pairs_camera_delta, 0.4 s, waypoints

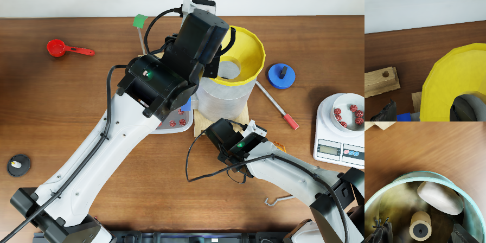R 163 102 874, 17 11 98, 86 47 -20, 32. L 33 -159 625, 17 -50 85, 98 14 -12, 40. Camera 898, -1 -35 -94

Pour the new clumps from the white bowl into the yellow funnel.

R: position x=-6 y=-30 z=-50 rotation rx=+9.8 ry=-4.5 rz=+1.9 grip=+1 | L: position x=+0 y=+0 z=+0 grip=+1
